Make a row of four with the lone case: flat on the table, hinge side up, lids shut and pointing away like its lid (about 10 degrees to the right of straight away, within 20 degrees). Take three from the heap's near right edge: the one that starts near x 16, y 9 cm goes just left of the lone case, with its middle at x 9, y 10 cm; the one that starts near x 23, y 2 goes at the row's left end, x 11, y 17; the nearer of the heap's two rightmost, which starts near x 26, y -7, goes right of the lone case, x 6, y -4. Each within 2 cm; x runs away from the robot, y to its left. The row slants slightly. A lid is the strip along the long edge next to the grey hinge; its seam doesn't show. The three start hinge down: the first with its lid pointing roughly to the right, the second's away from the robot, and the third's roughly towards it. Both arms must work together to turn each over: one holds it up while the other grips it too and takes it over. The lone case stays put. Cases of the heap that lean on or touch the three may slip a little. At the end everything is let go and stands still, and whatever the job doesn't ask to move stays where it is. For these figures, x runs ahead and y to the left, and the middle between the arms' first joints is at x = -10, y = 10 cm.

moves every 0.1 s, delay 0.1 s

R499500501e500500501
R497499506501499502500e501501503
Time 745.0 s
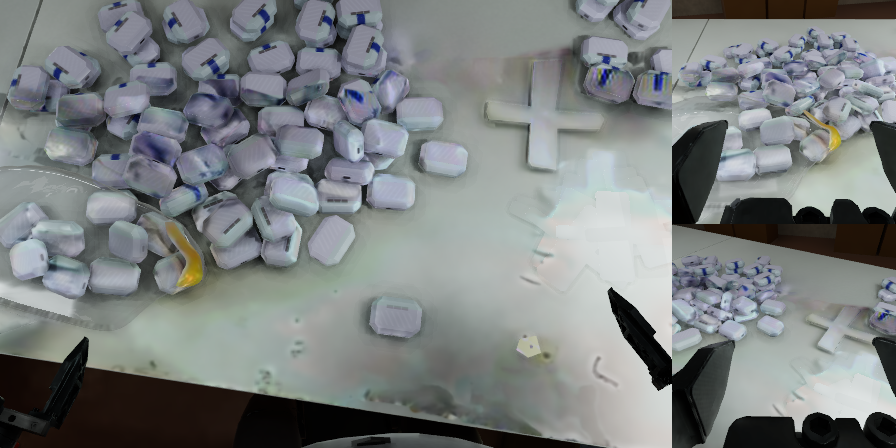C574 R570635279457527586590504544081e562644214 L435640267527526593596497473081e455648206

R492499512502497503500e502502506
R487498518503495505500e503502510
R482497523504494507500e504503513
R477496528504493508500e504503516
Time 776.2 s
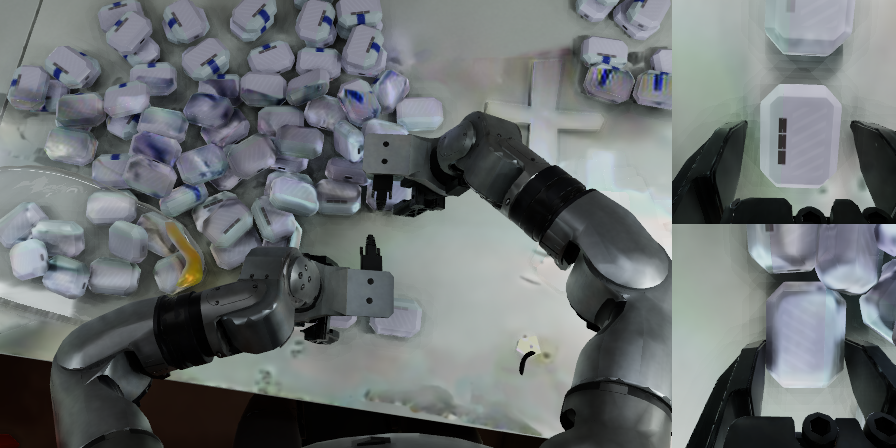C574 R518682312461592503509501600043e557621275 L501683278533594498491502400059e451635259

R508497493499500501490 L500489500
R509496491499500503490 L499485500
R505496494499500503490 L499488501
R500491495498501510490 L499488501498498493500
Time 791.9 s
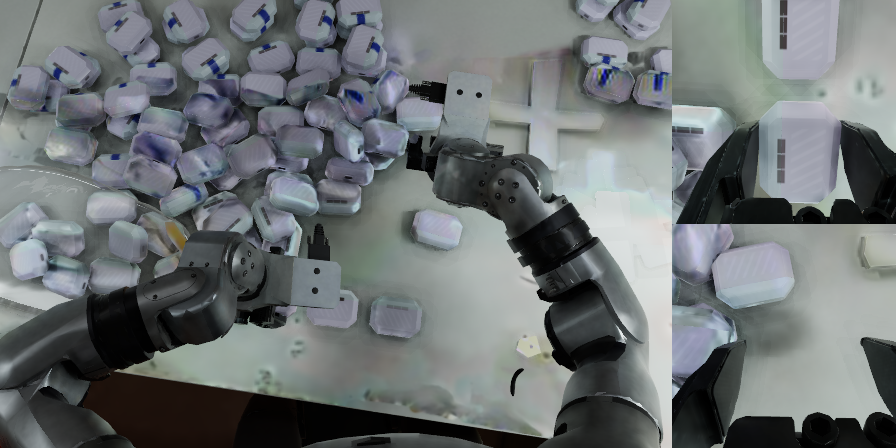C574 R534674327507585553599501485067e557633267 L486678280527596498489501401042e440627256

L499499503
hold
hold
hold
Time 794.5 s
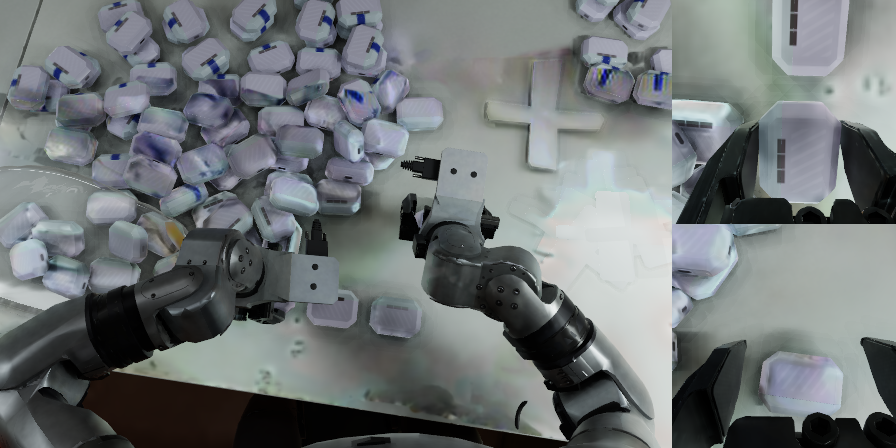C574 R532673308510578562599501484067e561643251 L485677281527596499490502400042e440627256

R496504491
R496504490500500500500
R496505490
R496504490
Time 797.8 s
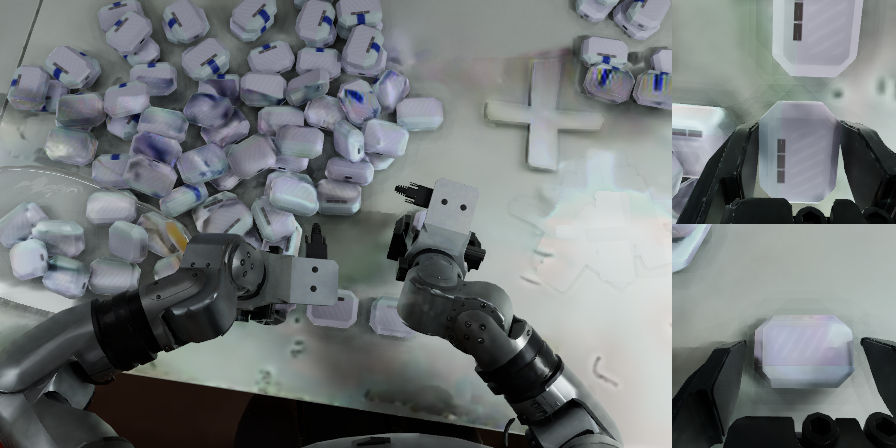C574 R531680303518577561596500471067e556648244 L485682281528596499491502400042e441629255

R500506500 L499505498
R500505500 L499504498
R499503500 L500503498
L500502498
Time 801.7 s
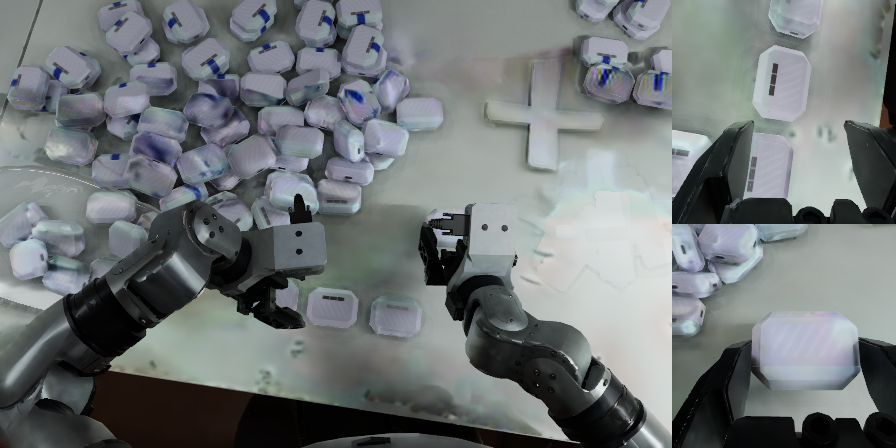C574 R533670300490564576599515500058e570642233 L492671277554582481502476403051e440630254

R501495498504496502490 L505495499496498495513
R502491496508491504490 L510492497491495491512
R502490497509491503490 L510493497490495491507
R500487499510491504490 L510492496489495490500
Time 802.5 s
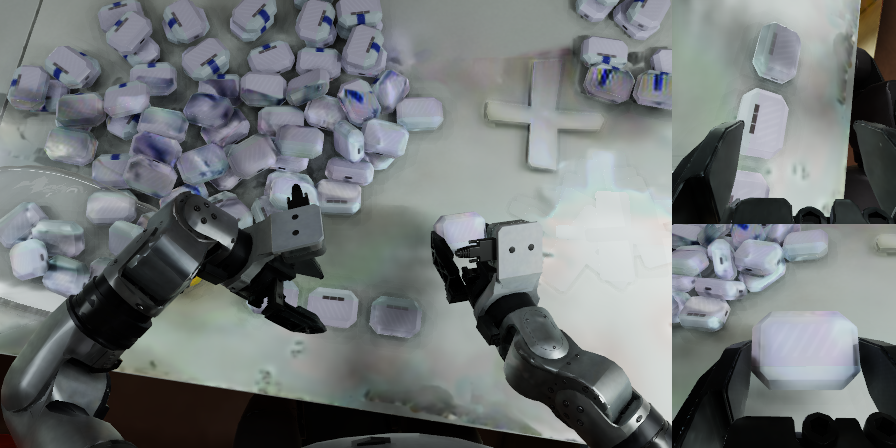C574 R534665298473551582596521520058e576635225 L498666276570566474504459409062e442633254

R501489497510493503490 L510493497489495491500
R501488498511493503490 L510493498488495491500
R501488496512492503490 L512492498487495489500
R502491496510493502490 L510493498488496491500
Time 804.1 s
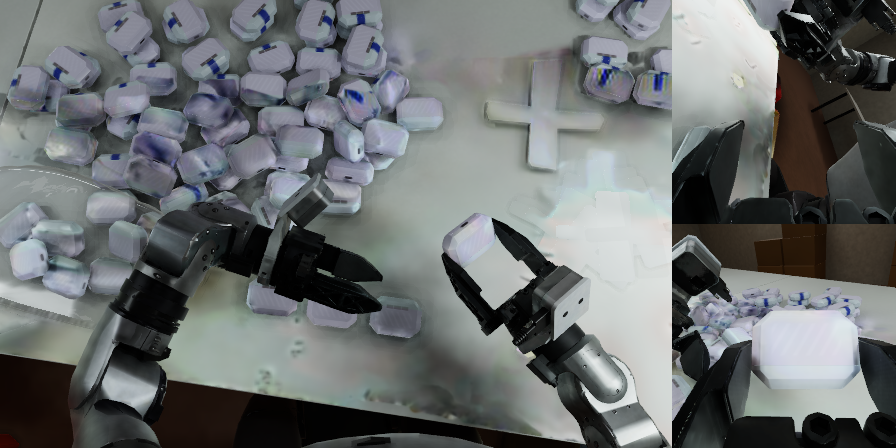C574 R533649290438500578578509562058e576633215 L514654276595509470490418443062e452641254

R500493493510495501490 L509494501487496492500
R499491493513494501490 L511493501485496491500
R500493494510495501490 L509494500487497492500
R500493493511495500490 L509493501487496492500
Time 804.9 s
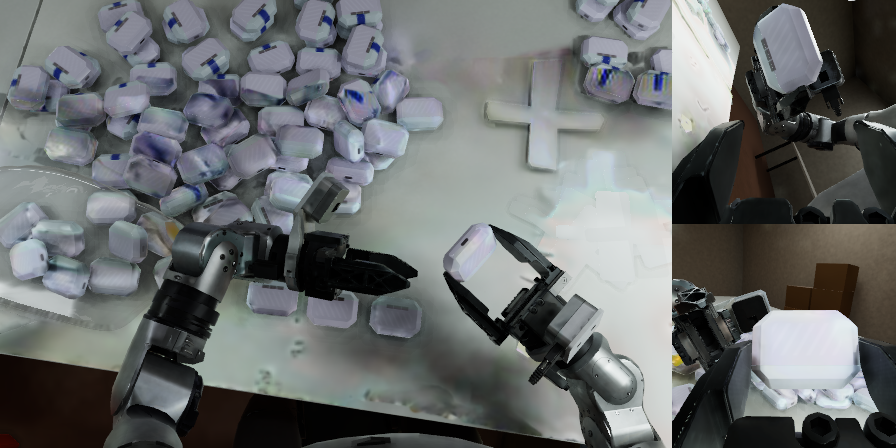C574 R531643285427479565568491573058e573636217 L521648279596480482475409467062e459645253

R500494494510496500490 L510493499487497492500
R502493495510496500490 L510492500487497492500
R501491494512495499490 L511491500485496491500
R502492496510497499490 L509493499488497492500
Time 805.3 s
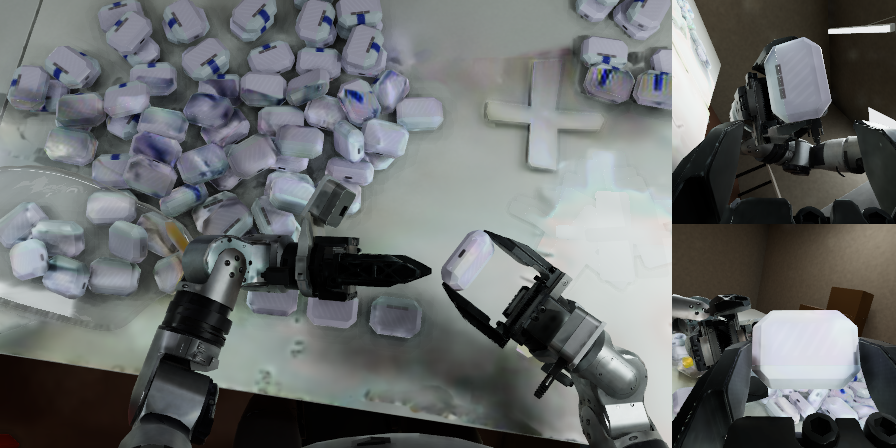C574 R530640282421472554560478577058e572638219 L524645280594468491467408479062e463648250

R502493495509497499490 L508493499488497493500
R502492495510496499490 L510493498487498492500
R503494497508498500490 L508494497490499494500
R504498500503500501490 L504497497495500497500
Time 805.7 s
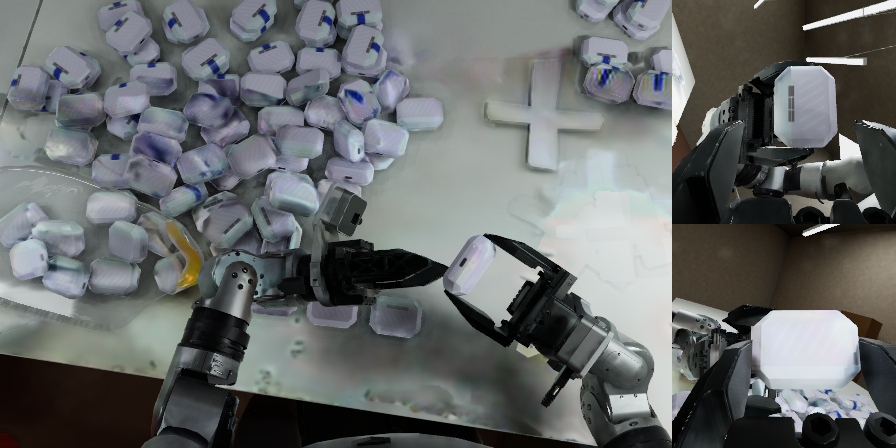C574 R530637280417467545555466577058e572639222 L527642280591458501458410490062e467650247

R503501501 L503499496
R502501502 L503500495
R502501501 L503500494
R502501501 L503500494
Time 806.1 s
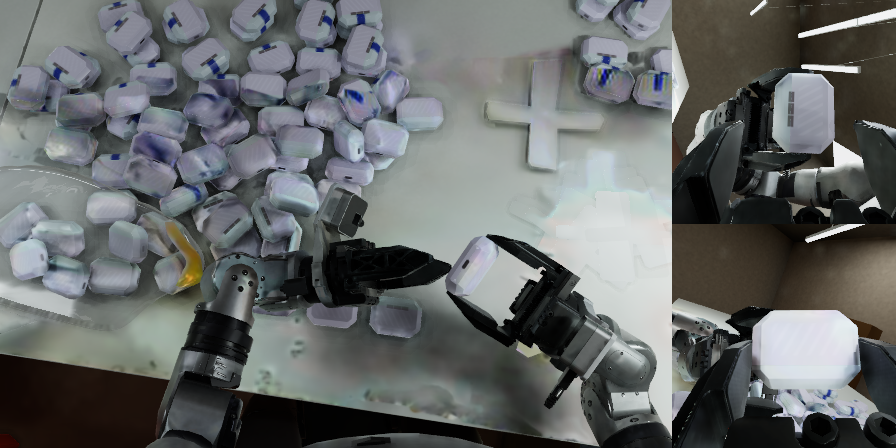C574 R530637280417466544555465576058e572639222 L527642281590457503458410492062e468650246

R502501501 L503500495
L503500497
L501500498
hold
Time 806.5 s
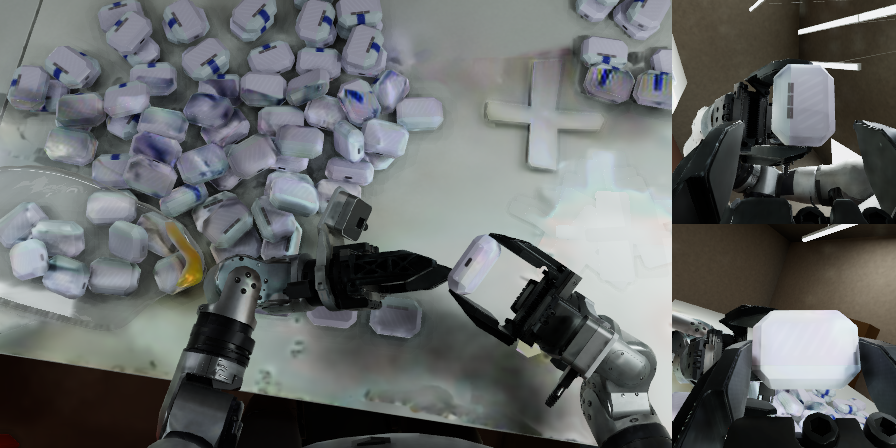C574 R531637280418465545556466576058e572639222 L528642280590457502457410493062e468651246

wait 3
L504496500
L508492499501499500500
L511489499
L511489500
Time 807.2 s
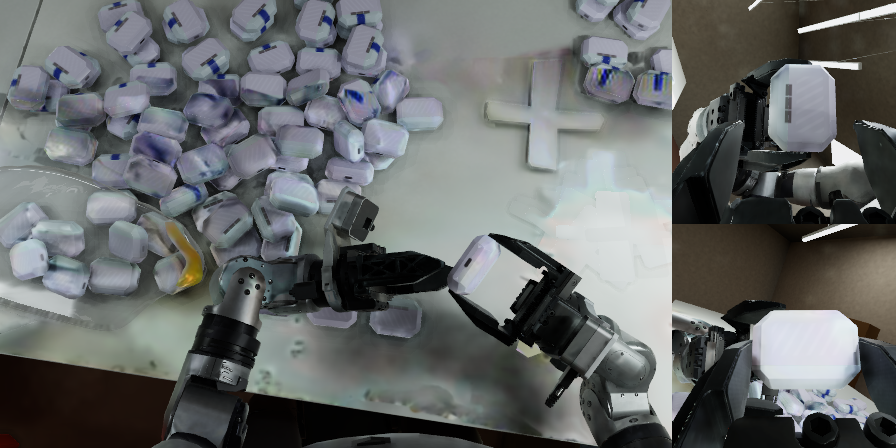C574 R531637280418465545556466576058e572639222 L530640279590457502457410493062e469651246

L508492501501499499500
L506495501
L505497501
L505497501
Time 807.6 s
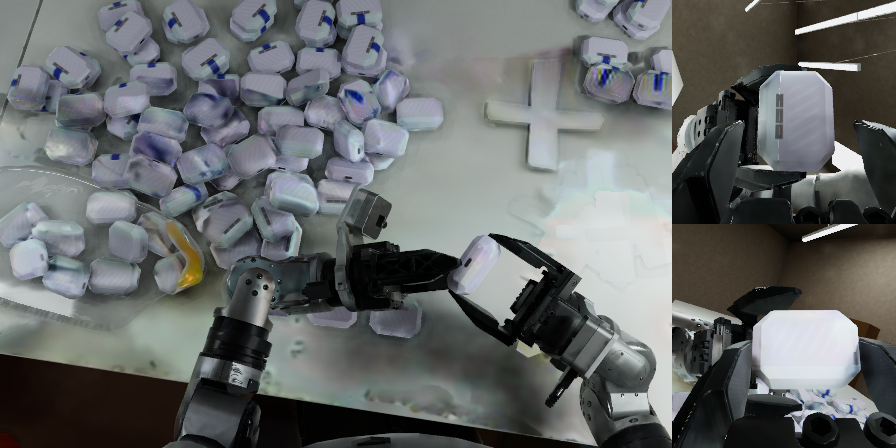C574 R531637280418465545556466576058e572639222 L533638279590456502456411492062e472651245

L505497501
L505496501
L503497501
L501497501
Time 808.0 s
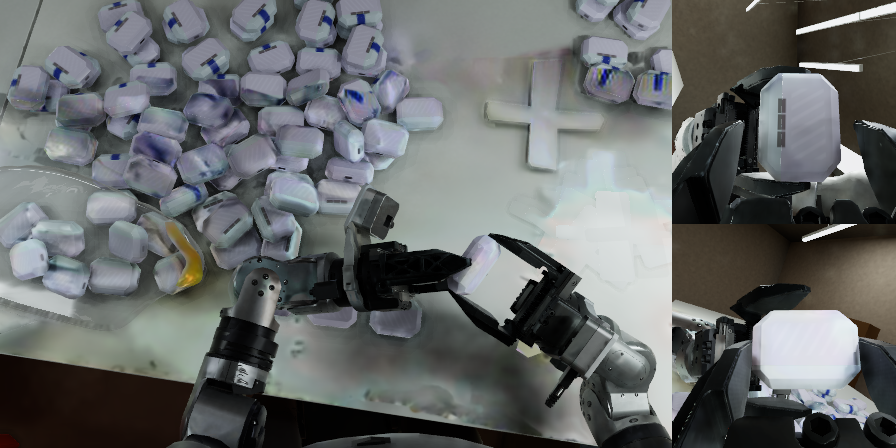C574 R531637280418465545556466576058e572639222 L534637279590456502456410492062e473651245

L500498501
L500498501
hold
hold
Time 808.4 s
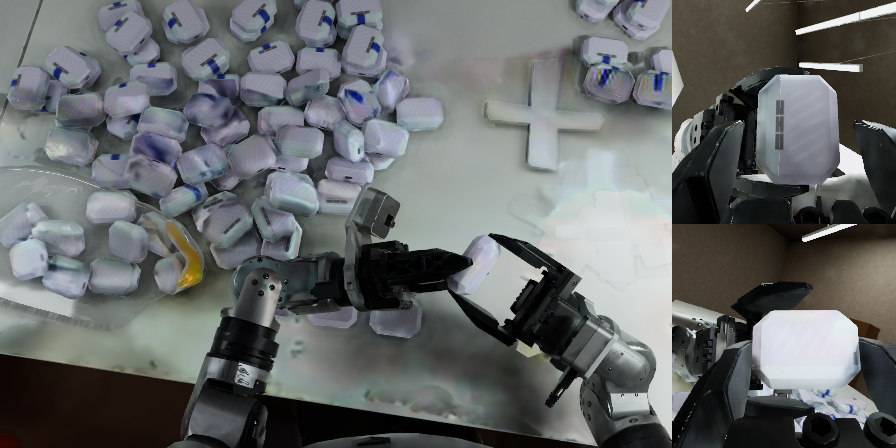C574 R531637280418465545556466576058e572639222 L534637279590456502456410491062e473651245

L501499501500500500460
L501499501500500500460
L500500500500500500460
L499498500500500499460
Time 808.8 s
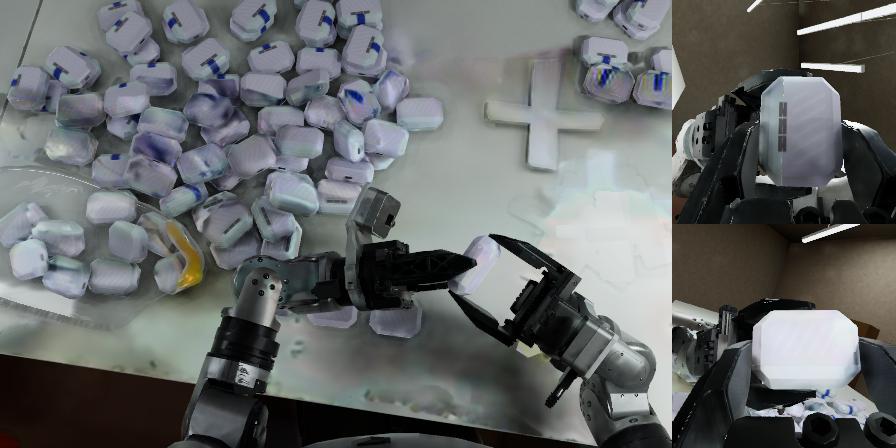C574 R531637280418465545556466576058e572639222 L535637279590457502457410491042e474651245

L499498500500500499460
L500499500500500499460
L500499500
L500499500
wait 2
R500500500500500500523
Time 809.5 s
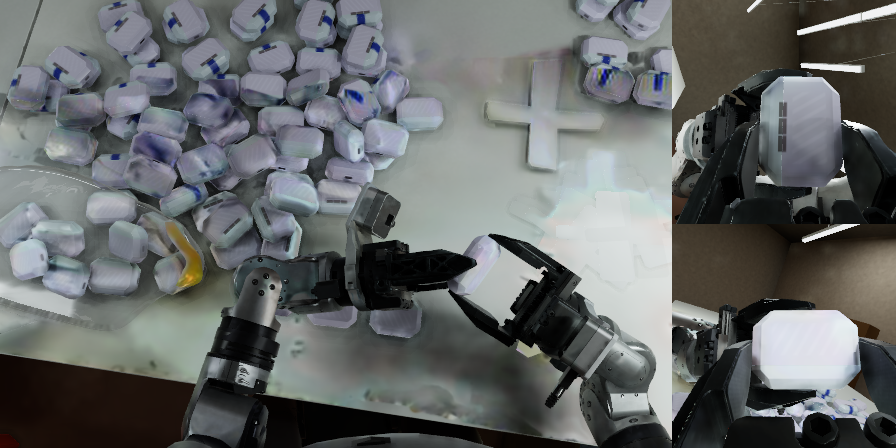C574 R531637280418465545556466576058e572639222 L535637279590457502457410492042e474651245

R500500500500500500523
R500500500500500500519
L501503500
L501503500
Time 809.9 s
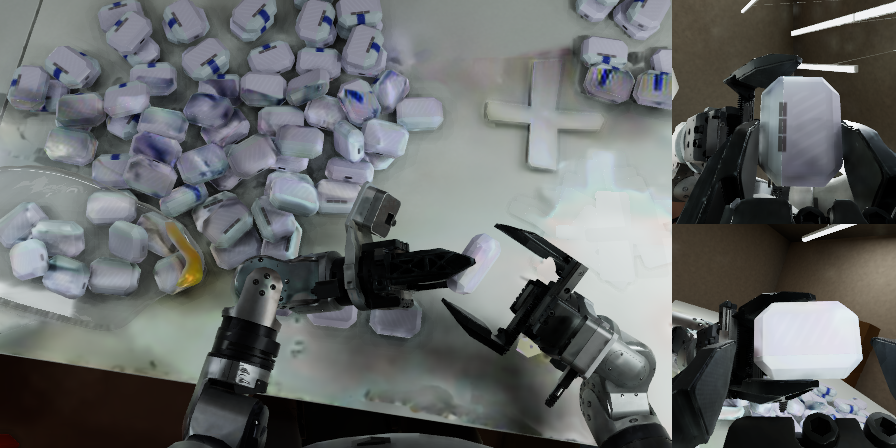C574 R531637280418465545556466576079e572639222 L534636279589454502455411491042e474651245

L501502500
hold
R502501499 L497502502
R505502497 L494503505501500501490
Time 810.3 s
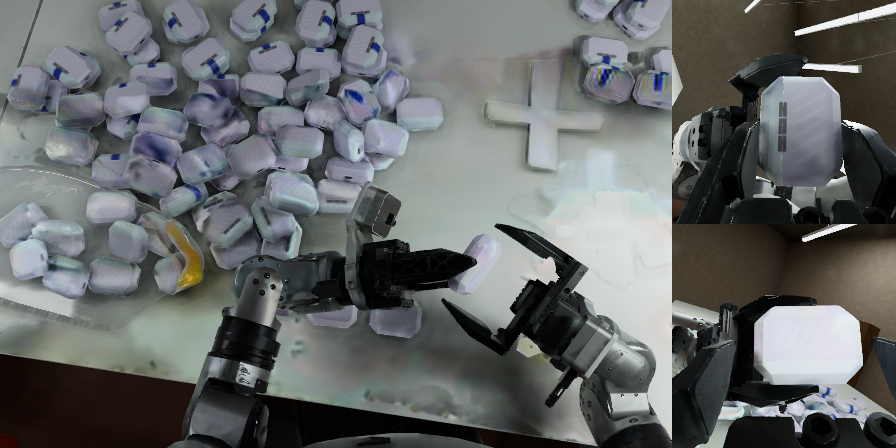C574 R531637280418465545556466576079e572639222 L535637279590456502456411491042e473651246

R507503496 L492508507507500505490
R507503495 L493513506514500509490
R505502496 L496512503512500508490
R505502496 L499514500512500508490
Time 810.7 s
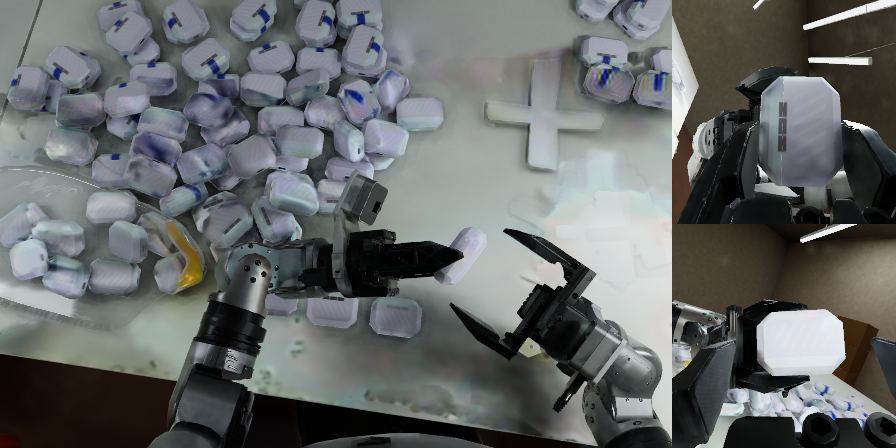C574 R533638279418465545556467576079e572639222 L532639281592461498462409483042e470649249

R506503496 L500516499514501509490
R505503497 L500514499513500508490
R506503497499501499500 L501514497513501508490
R507503495498501499500 L501515497515501510490
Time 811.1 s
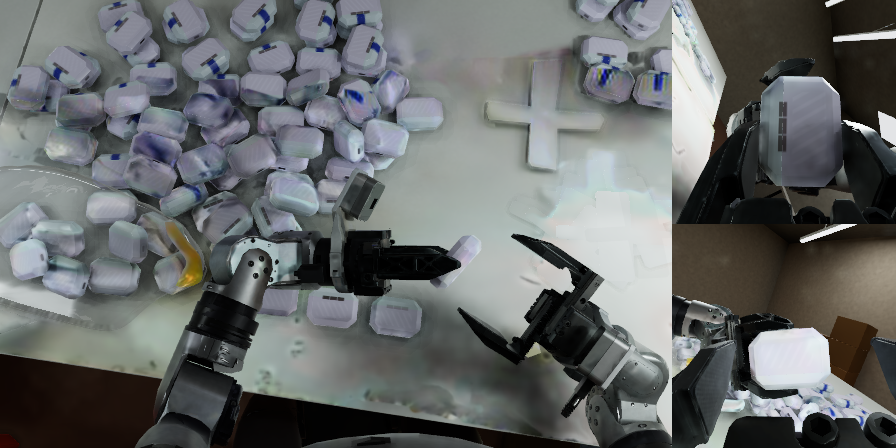C574 R535638278418465545556466575079e572639221 L532644281595471493470409470042e468648251

R506502496 L501513497513501509490
R508499498497502499500 L502513497514501509490
R510496500496503500500 L502514497516502510490
R508496500496502500500 L501512498513502508490
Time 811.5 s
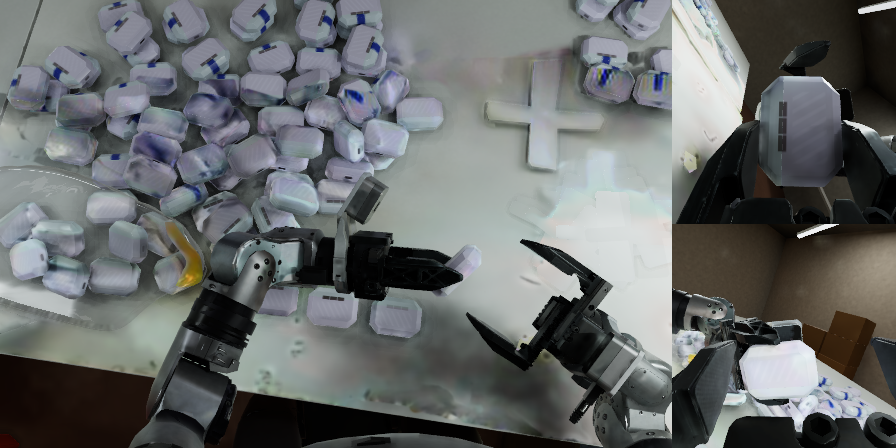C574 R537639277419467548558469575079e573637220 L532648280598484487480412457042e466647251

R507494503496502500500 L502512497514502508490
R508493505495503500500 L502514497516502510490
R506494504497502500500 L501511498513501508490
R506494506497503501500 L502512498514502509490
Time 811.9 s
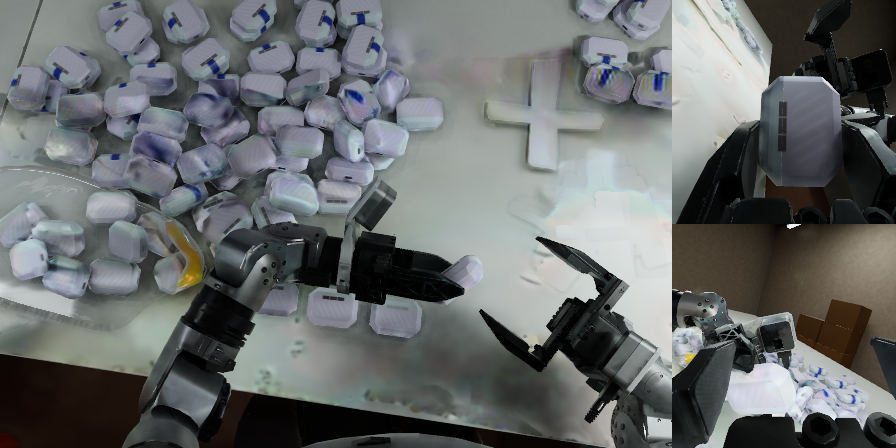C574 R540638278421470553560473575079e576634218 L533653278598497482487418444042e465647252

R508495508495503501500 L502514498516502510490
R506496506496502500500 L501512499513501509490
R506497507496502501500 L501512499514502509490
R507497508495503501500 L502514499516503511490
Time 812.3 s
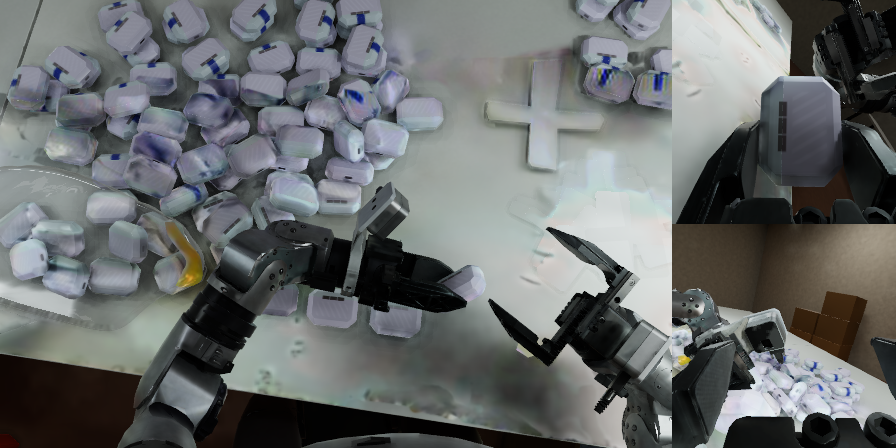C574 R542636280423471556563478575079e577632218 L534657277597510480493426433042e464646253

R508499510494503501500 L502517498519504513490
R508500511493503501500 L503517498520504513490
R507501512493503501500 L502517498521504513490
R507502512493503501500 L502517498521504513490
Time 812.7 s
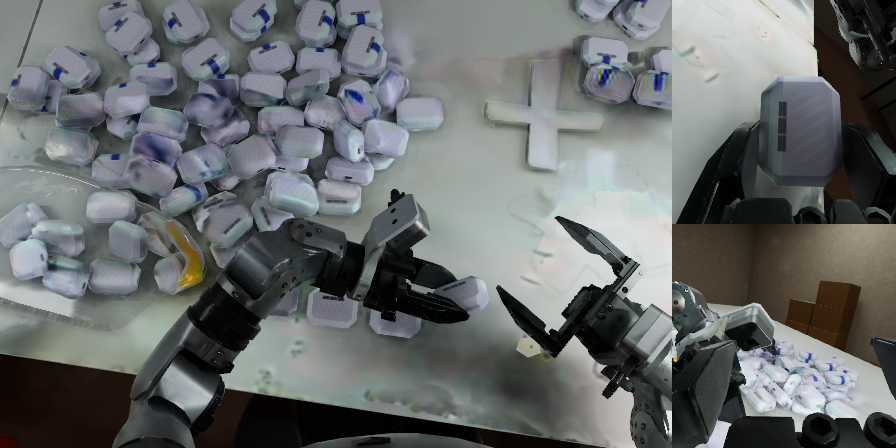C574 R544637283425475562566485574079e578630218 L535662275593528478499440420042e464645254

R507503511494503502500 L502517499521504512490
R507504511493503502500 L503516500521505512490
R507505511493502502500 L502516501521505512490
R506506510493502502500 L502516501521505512490
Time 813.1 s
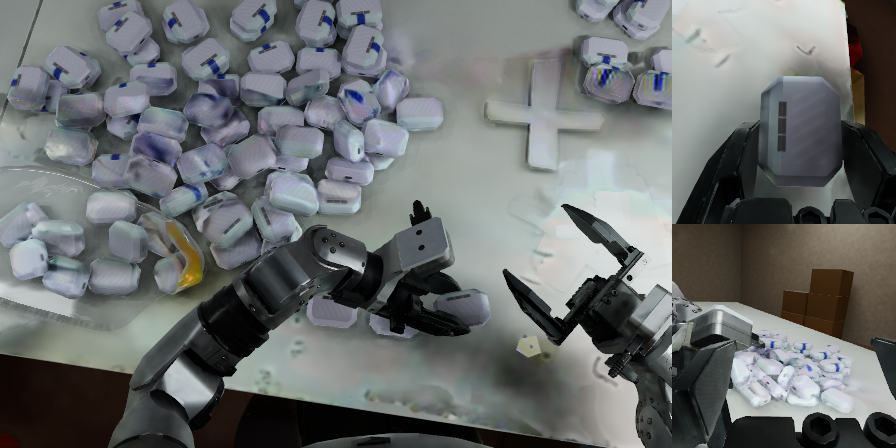C574 R546638287428479566569493572079e579629219 L536668274586547480500460409042e464644256

R504504507495501501500 L501511502514503508490
R504504506495501500500 L501510503513503508490
R505504507495501501500 L501510503514503508490
R504503506496501501500 L501509503514503507490
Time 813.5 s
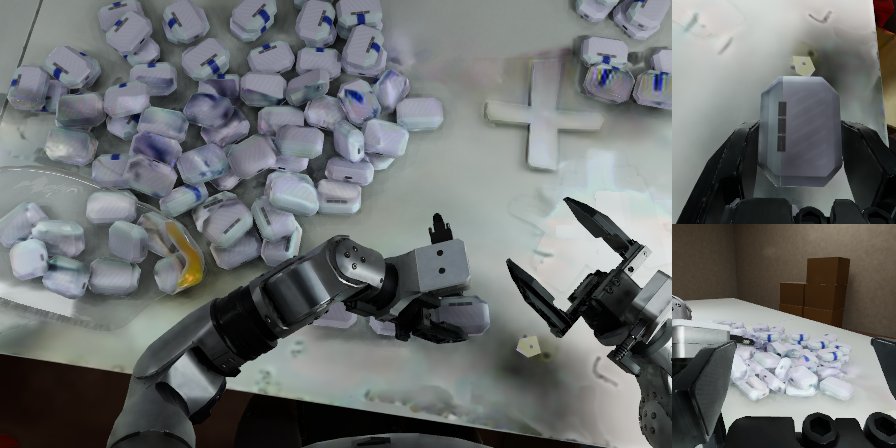C574 R548640290430482569570500571079e580628220 L537672273579560483498475403042e465643257

R504503506496501501500 L500509504513503506490
R504503506496500500500 L500508505514503506490
R504503507496500501500 L501508506514503507490
R503502505497500500500 L500505505510502504490
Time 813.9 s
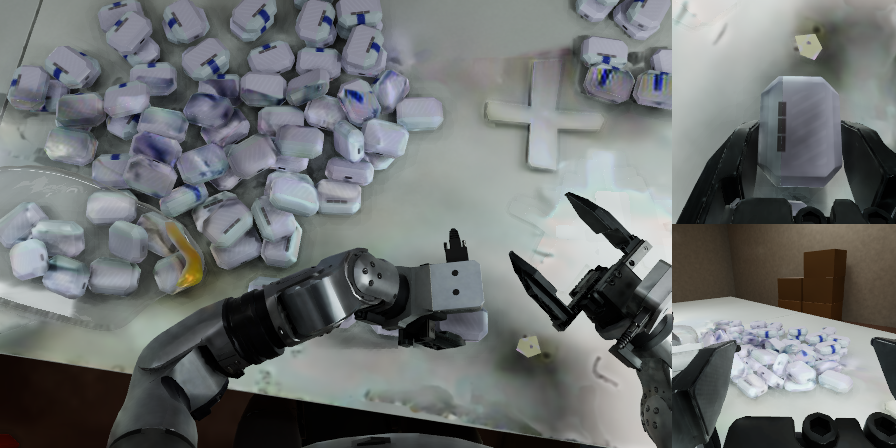C574 R549641292431484571571505570079e580628221 L537676272572568487494488401042e466642259

R503502504497501500500 L500505506507500503490
R503501503 L499505507506500502490
R503501503498500500500 L500505507506500501490
R502501503498500500500 L500505507506500501490
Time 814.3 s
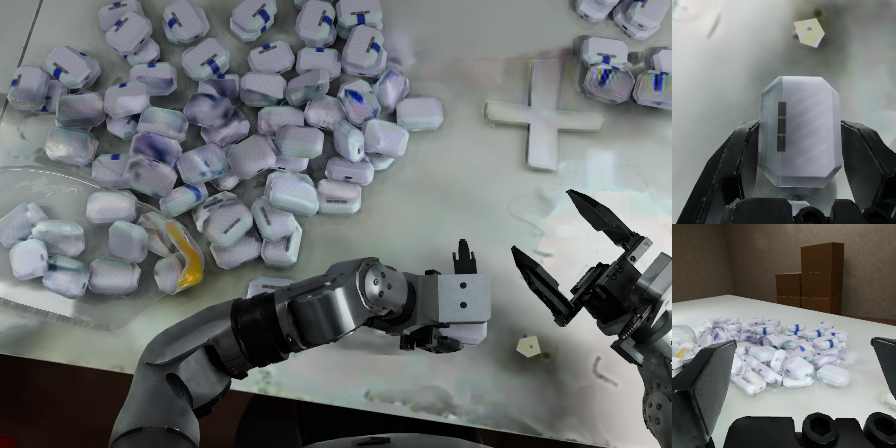C574 R550642293432486572572508569079e581628222 L537678272568572490491494401042e467642259

R503501504498500500500 L500504508506499501490
R503500504498500500500 L500505507505499501490
R502500503 L501503507504499500490
R502500503 L501503507503499500490
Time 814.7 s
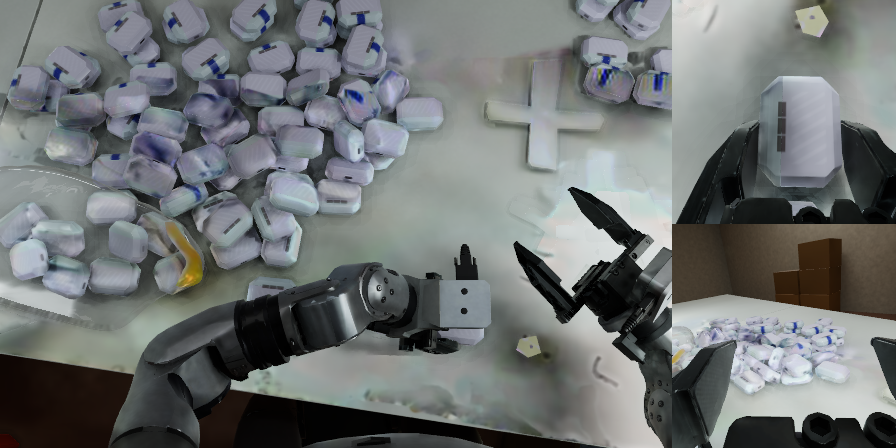C574 R551643294433488573572511569079e581628222 L537680272567574492490498401042e467642259

R502499503499500500500 L500503507503498500490
R503500503 L500504506503498500490
R502499503498500500500 L501504506
R502499503 L500505506
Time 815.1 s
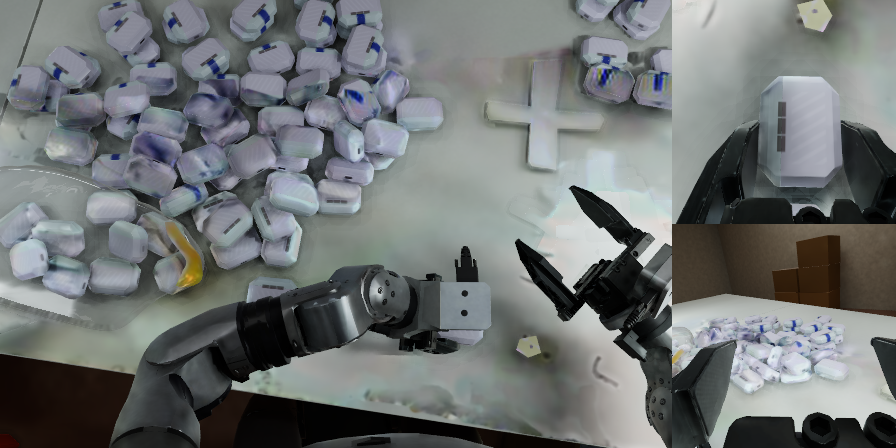C574 R551643294433488573572513568079e581628222 L537681272566575493489499401042e467642259

R502499503 L500505506
R502499503499500500500 L500505506
R502499502 L500503506
R501499502 L500501506
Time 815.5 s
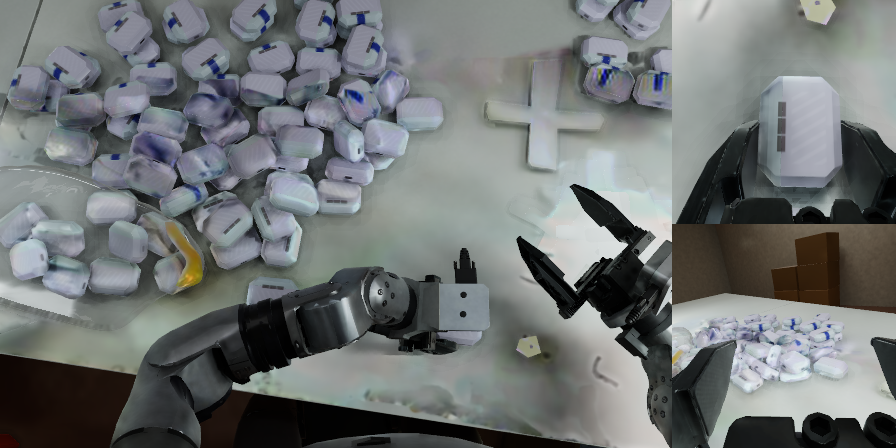C574 R551643295433489574572515567079e581627223 L537683273566574493489500401042e468643258

R501498501 L499501505
R501498501 L499501505
R501498501 L499501505
R501498501 L499501505
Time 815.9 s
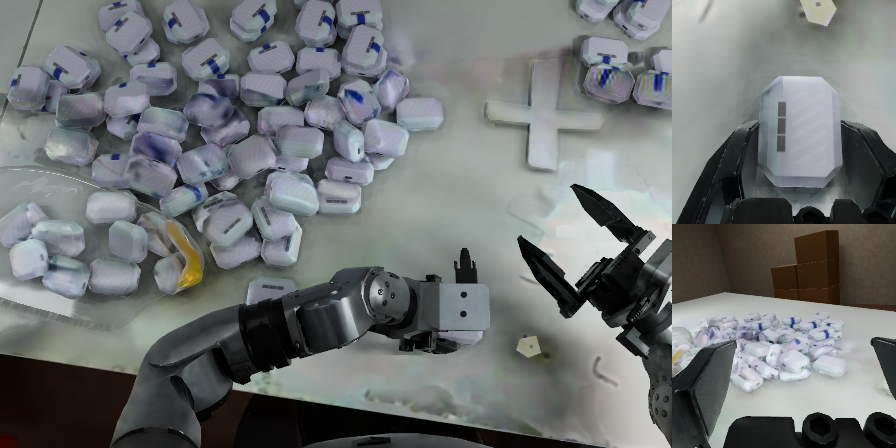C574 R552643295433490574572515567079e581627223 L537683273567574493489500401042e468643258

R500498501 L499501505
R501498501 L499501504
L499501504
L499501502
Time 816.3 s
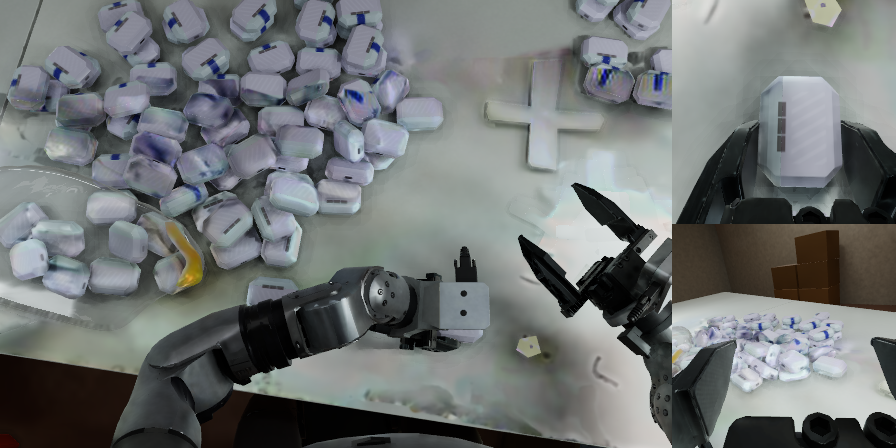C574 R552643295433490574572514568079e582627223 L537683273567574494490501400042e468643258

hold
hold
hold
L499500500499500500518
L499500500499500500518
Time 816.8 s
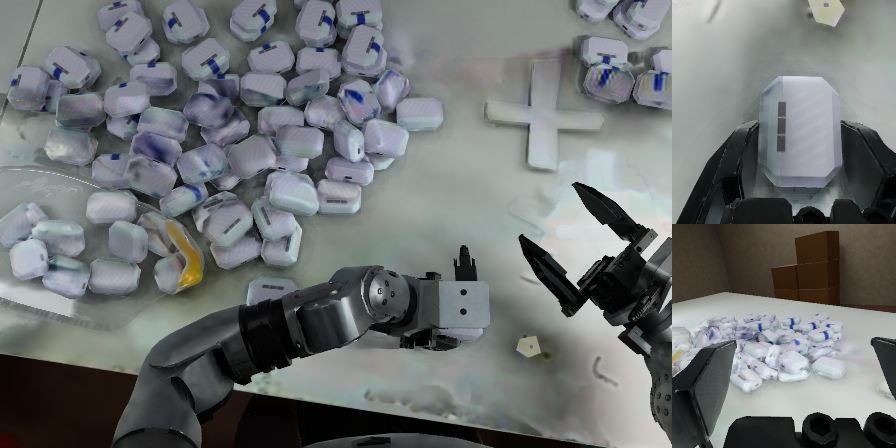C574 R552643295433490574572514568079e582627223 L537683274567574495491501400043e468643258

L499500500499500500515
L501499498
L501499498
L501499498
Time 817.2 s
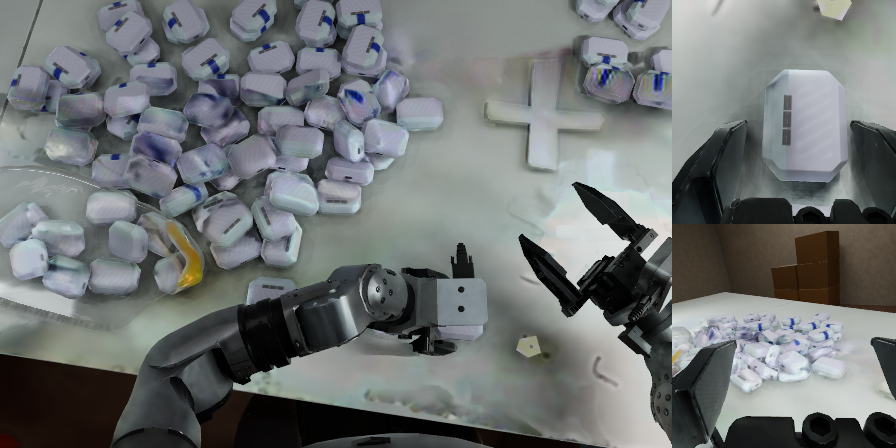C574 R552643295433490574572514568079e582627223 L536684275567575496492501400058e468643258

L501499499
L501493499
L501487499
L501487500
L501485502500500498500
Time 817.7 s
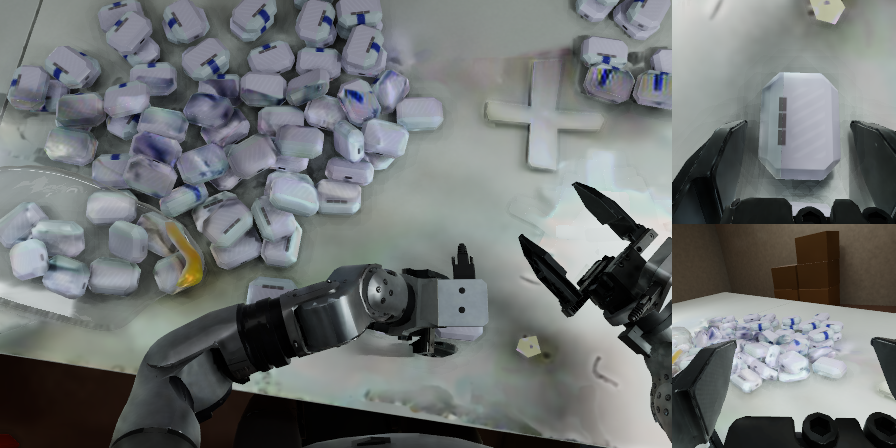C574 R552643295433490574572514568079e582627223 L536682274566575495491501400058e467643258

L500483503500500496500
L499480504500500495500
L500479504500500495500
L500482504500500496500
